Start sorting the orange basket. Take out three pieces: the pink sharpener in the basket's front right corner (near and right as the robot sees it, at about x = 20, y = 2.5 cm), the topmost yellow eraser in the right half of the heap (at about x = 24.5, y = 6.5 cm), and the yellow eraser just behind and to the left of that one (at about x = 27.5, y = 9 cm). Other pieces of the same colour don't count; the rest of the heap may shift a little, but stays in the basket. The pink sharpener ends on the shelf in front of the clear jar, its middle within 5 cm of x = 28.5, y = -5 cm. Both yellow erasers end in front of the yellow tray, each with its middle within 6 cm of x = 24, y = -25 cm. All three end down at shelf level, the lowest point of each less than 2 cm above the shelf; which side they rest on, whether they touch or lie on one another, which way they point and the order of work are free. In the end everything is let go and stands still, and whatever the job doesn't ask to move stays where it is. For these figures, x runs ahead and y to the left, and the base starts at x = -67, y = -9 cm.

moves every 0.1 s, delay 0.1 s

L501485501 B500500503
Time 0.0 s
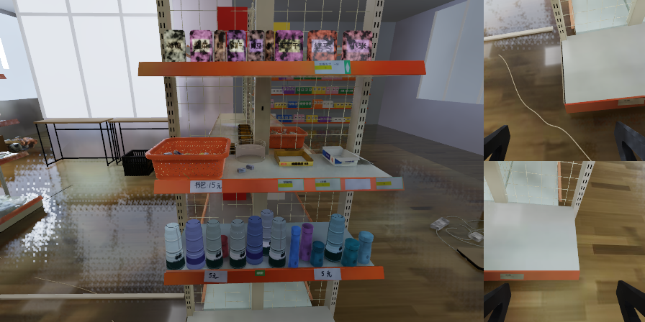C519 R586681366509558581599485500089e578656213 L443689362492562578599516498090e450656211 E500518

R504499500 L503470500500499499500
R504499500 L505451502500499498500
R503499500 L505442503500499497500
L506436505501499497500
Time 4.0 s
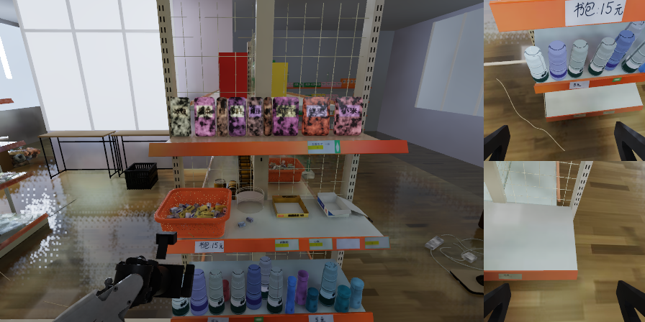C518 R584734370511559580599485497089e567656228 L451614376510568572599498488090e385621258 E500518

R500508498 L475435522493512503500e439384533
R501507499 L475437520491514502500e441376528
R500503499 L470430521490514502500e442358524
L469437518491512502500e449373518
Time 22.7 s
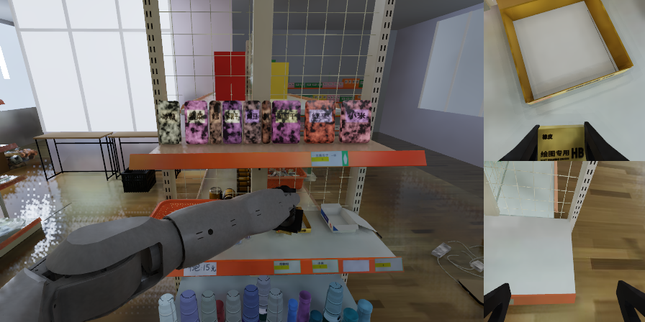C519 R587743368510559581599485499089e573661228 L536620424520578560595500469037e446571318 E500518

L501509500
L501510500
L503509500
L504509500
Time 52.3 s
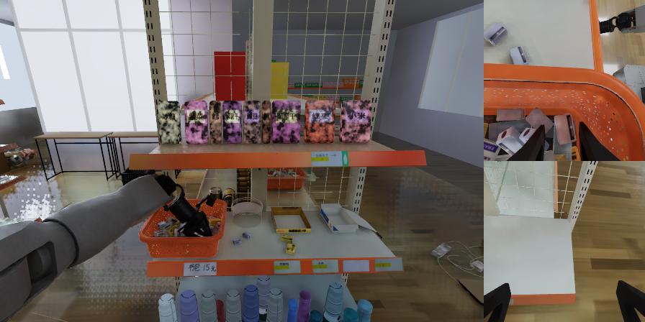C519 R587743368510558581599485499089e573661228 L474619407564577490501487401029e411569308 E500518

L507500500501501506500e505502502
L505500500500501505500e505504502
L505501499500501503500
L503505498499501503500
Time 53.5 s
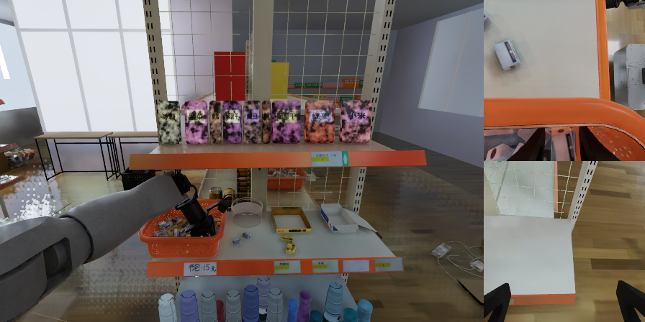C519 R587743368510558581599485499089e573661228 L477622406549586489500487401029e416569310 E500518

L502499500
hold
hold
hold
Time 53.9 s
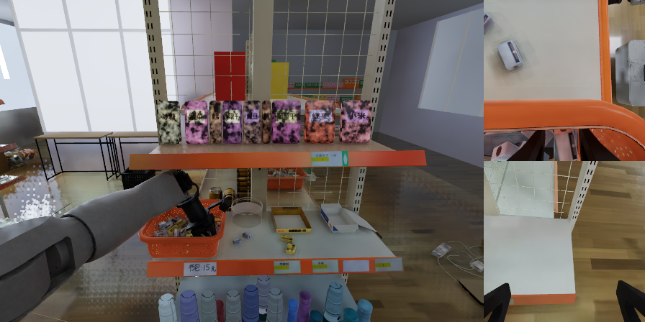C519 R587743368510558581599485499089e573661228 L477622407547587489500487401029e416569310 E500518

hold
hold
hold
L501498500
hold
L500498500
L500498500
L500498500
L500498501
L500498500
L501498500
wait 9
L498500499
L496502498
L496501499
hold
L499501499500499500478
L499500499500499500478
L499500499500500500490
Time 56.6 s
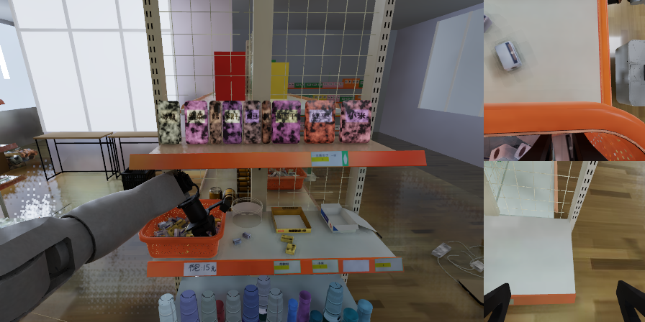C519 R587743368510558581599485499089e573661228 L478622406548587489500487401018e416569310 E500518

L498500500500500500491
L499499500500500500491
L498497500500499497490
L497494501500499494490
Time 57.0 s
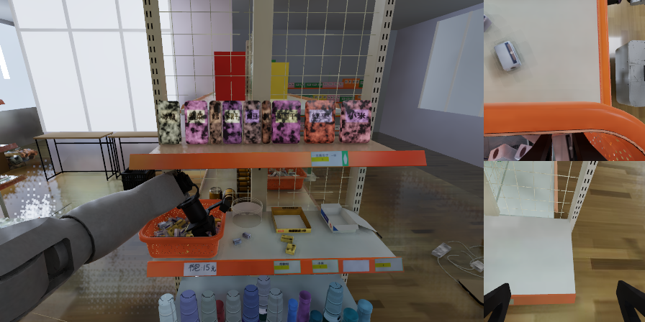C519 R587743368510558581599485499089e573661228 L478622406548587489500487401017e416570310 E500518

L494492501500499492490
L495491502501499491490
L495490502502499491490
L494491502502498492490
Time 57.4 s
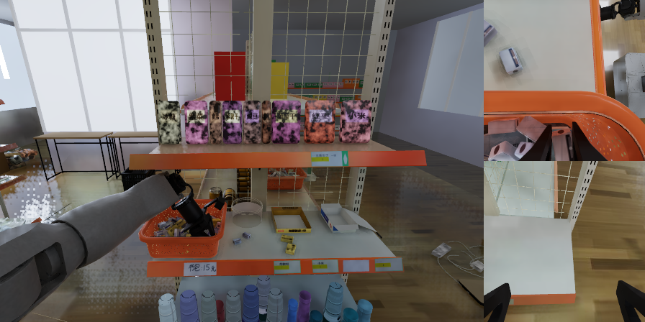C519 R587743368510558581599485499089e573661228 L477620406558581490500487401017e413571308 E500518

L494490502503499492490
L496488502504499492490
L498486502506499492490
L498484501509500491490
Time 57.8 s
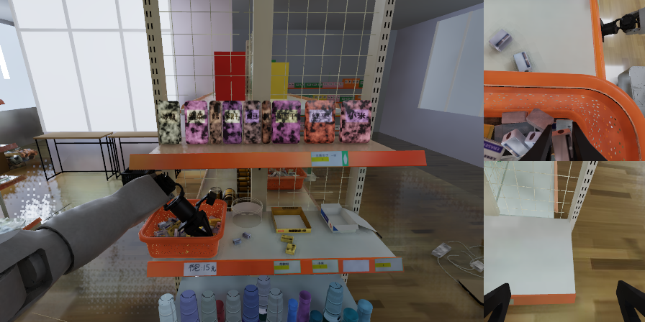C519 R587743368510558581599485499089e573661228 L475617407566575495501492400017e409573306 E500518

L497484501510500492490
L496485501510500493490
L497491500506500497490
L499495499
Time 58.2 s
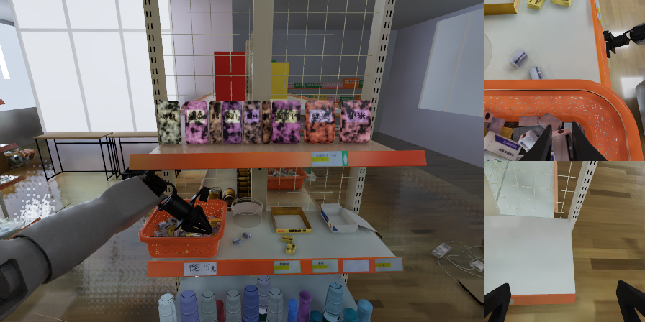C519 R587743368510558581599485499089e573661228 L474612408574568504501504400017e403575302 E500518

L501496501
L502496501
L502496501
L501497501
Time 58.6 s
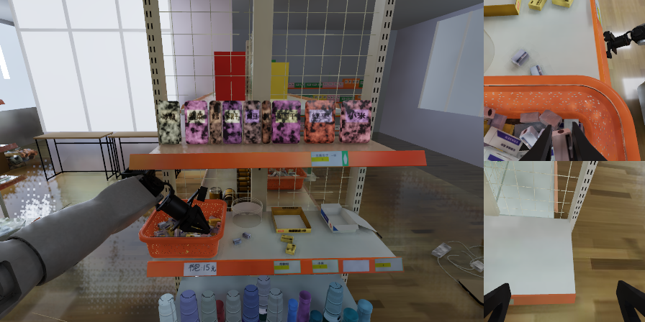C519 R587743368510558581599485499089e573661228 L473611408574567505502505400017e402575301 E500518

L501497500
L501497500
L501498500
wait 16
L501495499505499500490
L502492498509497500490
L503488494514496499490
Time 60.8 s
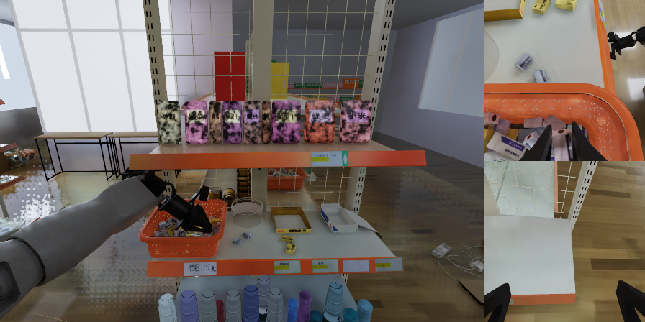C519 R587743368510558581599485499089e573661228 L476610408574567509503510401017e400575300 E500518

L497489495516495500490
L497491493517495501490
L501490494517495501490
L507491494517496503490
